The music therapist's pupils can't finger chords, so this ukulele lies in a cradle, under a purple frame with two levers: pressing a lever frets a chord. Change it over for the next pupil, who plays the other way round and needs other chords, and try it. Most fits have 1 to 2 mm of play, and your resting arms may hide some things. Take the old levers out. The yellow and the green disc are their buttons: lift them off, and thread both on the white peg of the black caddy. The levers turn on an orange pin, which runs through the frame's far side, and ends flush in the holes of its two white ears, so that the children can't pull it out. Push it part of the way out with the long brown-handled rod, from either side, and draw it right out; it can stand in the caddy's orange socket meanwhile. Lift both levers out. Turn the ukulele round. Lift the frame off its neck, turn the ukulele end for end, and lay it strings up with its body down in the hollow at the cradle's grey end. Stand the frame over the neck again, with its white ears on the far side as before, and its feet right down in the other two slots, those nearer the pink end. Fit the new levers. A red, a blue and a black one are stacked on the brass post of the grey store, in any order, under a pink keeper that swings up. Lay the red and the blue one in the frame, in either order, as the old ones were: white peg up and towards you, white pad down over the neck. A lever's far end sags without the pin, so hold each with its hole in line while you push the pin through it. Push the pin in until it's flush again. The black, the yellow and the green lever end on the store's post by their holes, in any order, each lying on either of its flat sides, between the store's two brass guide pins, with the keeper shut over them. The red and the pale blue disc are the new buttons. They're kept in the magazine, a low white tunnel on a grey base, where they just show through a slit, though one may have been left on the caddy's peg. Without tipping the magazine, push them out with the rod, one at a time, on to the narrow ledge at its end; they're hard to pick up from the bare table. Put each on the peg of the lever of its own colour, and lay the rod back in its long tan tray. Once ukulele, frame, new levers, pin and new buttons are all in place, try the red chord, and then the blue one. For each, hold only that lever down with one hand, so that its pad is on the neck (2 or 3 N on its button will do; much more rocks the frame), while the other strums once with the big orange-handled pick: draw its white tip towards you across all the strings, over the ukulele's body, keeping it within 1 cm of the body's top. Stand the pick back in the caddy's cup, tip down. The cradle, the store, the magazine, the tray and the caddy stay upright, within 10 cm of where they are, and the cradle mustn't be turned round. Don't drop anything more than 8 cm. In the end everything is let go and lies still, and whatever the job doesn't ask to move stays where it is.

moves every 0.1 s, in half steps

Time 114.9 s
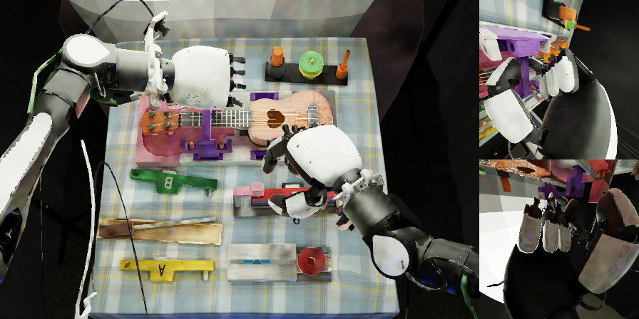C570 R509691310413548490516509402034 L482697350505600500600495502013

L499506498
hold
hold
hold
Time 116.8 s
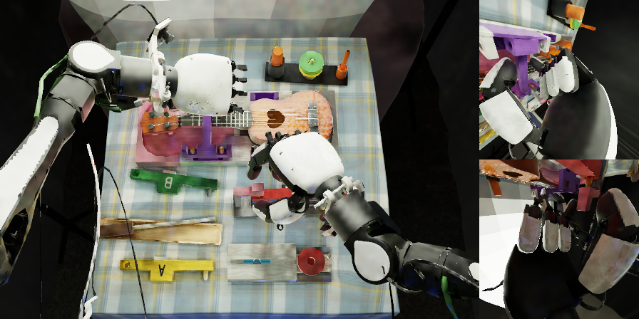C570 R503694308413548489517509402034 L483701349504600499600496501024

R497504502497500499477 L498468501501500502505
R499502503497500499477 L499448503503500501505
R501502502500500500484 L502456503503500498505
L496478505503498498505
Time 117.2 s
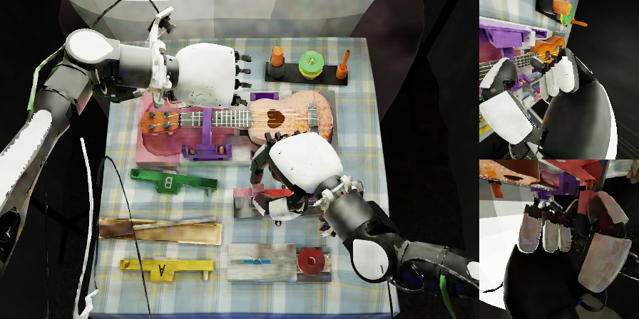C570 R503695308413548489517508402014 L484694349506600500600494500025

L492496502
L494502501
L496502500
L496502500
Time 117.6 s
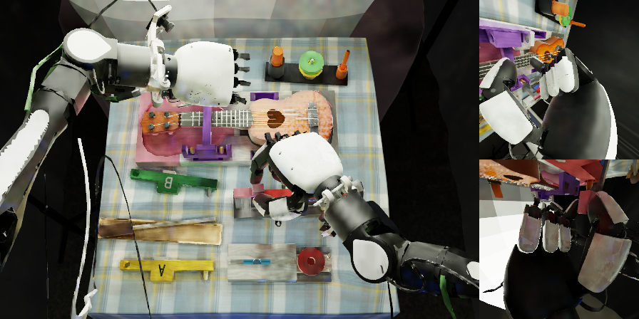C570 R503695308413548489517508402014 L484693349506600500600494500025

L497502502
hold
hold
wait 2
R496494500500500477500 L472494503490480494500
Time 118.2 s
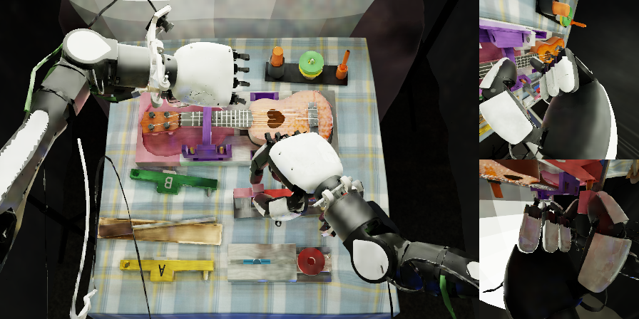C570 R503695309414551489517508402014 L483693349506600499600494502025

R493486500500500453500 L443490506481460491500
R485480497499498447500 L407484515475440489500
R477476493497500448500 L388482519472432488500
R472478491498500453500 L381480519473430486500
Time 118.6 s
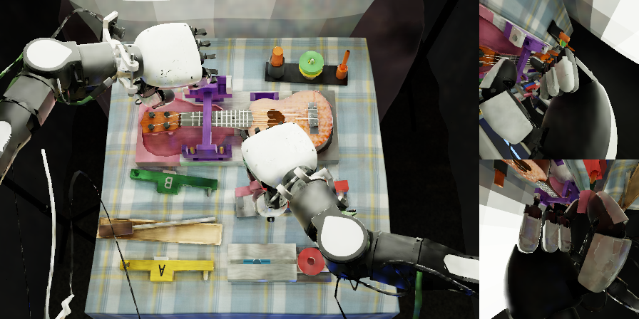C570 R502693309438577490520503402013 L472691351516598486593490535025

R468482493499502454500 L383480518473430486500
R466486494499502452500 L384480515472430488500
R466488497499502447500 L386480516472428488500
R463490496500500444500 L397480514475436489500
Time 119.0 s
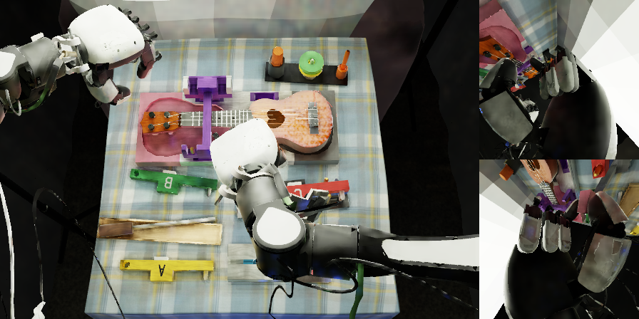C570 R500690309475597491519495402013 L450688353537590476561496579025

R461492497500500444500 L409480514480444489500
R460496495500500444500 L443486510490468494500
R459500494500500444500 L476490507499488498500
R461504493501500446500 L495494503
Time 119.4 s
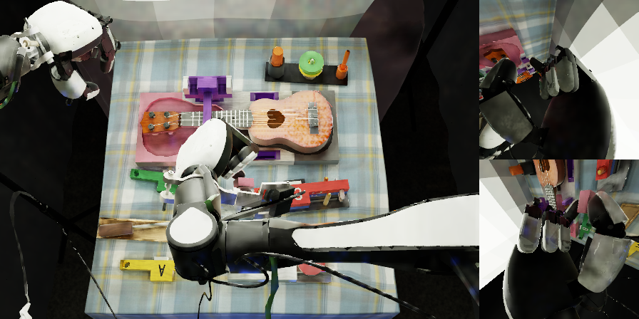C570 R497689309512599492516490402013 L438686355544587479543501590025

R461508493501500446500 L507498500
R468508493500500468500 L505498501
R477508493498500492500 L504498500
R485506495
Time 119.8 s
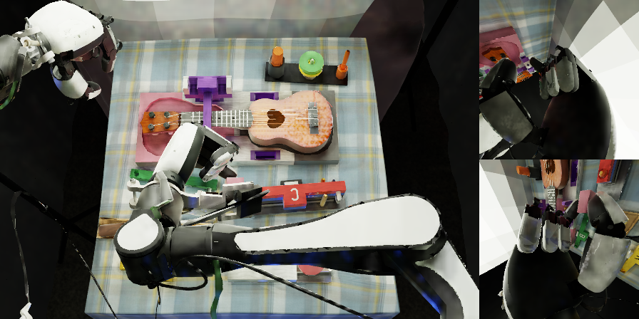C570 R493690309536593493512488401013 L439686355544587479543500590025

R493504495
R493506495
R493506495
R494504497
R494504497
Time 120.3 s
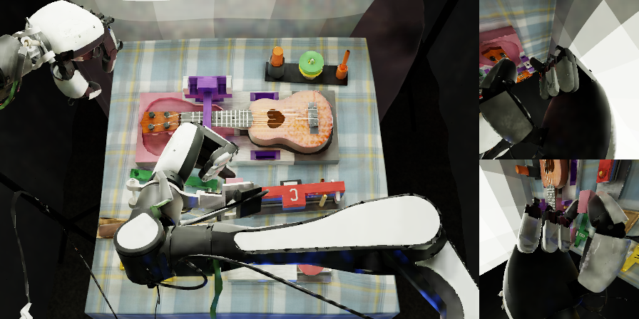C570 R493690309535593492512487402013 L439686355545587479543500590025

R496504498
hold
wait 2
R496500500500500493500
R495500499503500485500
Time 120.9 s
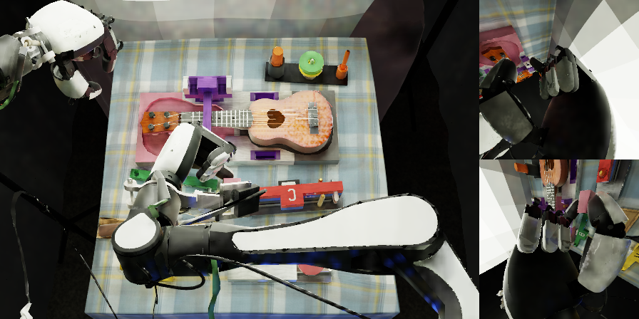C570 R492690309535593492513487402013 L440686355545587479543500590025

R495500499502500487535
R497500499501502495535
R504496502502502496526
R513492506501504495516
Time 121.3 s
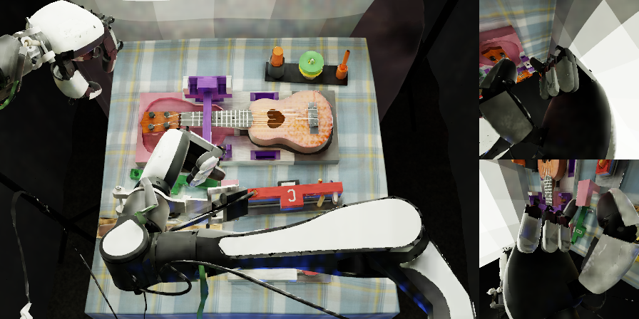C570 R489690308538592493515486402035 L440686355545587479543500590025

R513488506501504495510
R511484507502506496507
R507452508504506502506
R500420512502504511505
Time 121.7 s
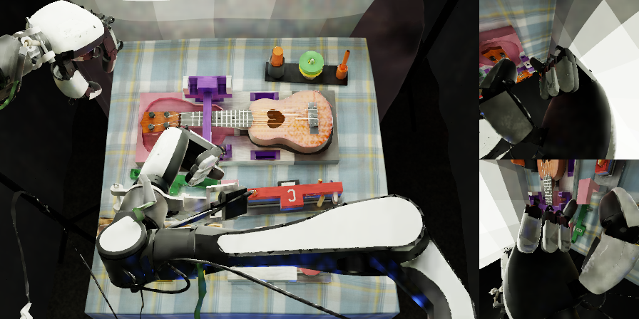C570 R487687307536593491515484402038 L440686355545587479543500590025

R514426508500474504508
R535454505497444495508
R552488493492432491507
R557498490494430490506
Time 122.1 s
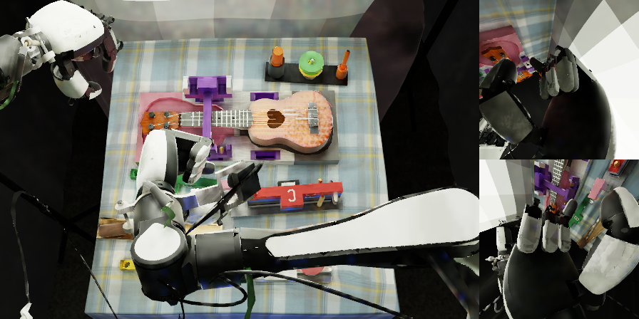C570 R489679307538592503552481417041 L440686355545587479543500590025

R558496496500436493505
R556496497501444495505
R558498496505450497505
R559498498508454498505
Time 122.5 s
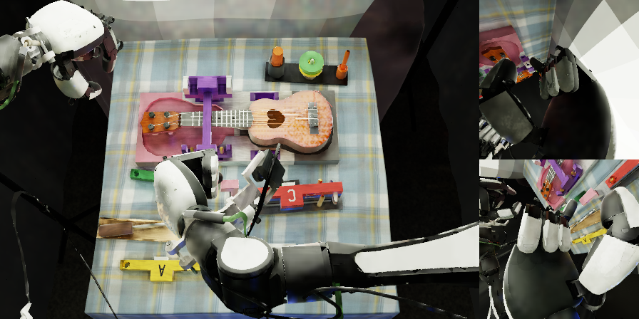C570 R494678305535591521583481447042 L440686355545587479543500590025

R564500495512456497500
R567500496514458501500
R570500494518460503500
R575498493521464504500
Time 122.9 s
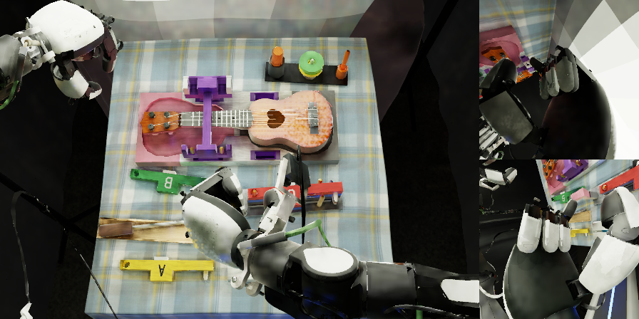C570 R501678302521589541597487478042 L440686355545587479543500590025

R589500490521470513500
R601502487520474523500
R594506494520482514500
R577506501520490502500
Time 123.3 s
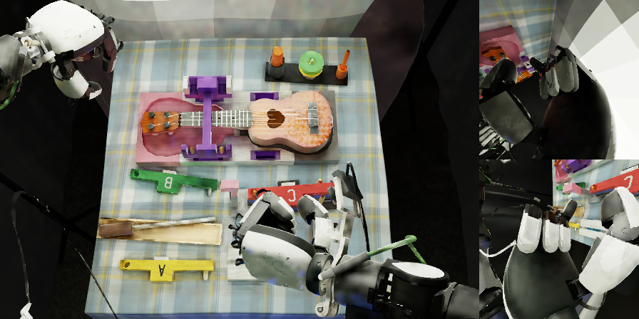C570 R513679297500584554600502498042 L440686355545587479543500590025

R548552507510500497500
R526594508506502494500
R518608510494504494500
R506588515497498495500
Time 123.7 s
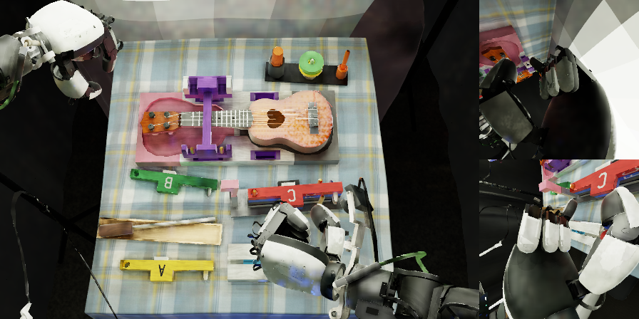C570 R517693298501583556600501497042 L440686355545587479543500590025

R503544517
R503520510
R507508505501500495500
R506504503501500495500
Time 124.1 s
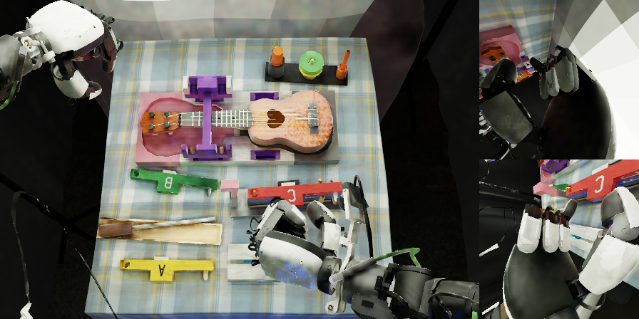C570 R516696300500583556600502497042 L440686355545587479543500590025

R508504502503498494500
R508504502503498494500
R506504503
R504502502
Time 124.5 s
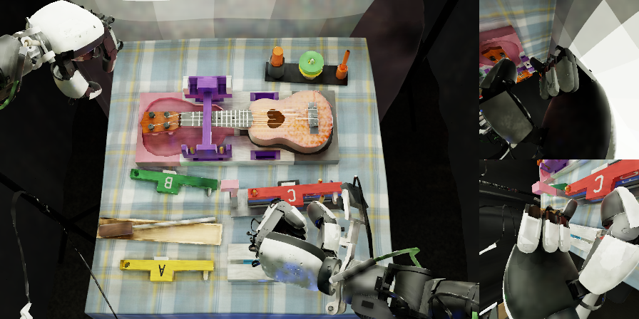C570 R517696300500582557600501498042 L440686355545587479543500590025

hold
hold
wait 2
R500512507
R500526516
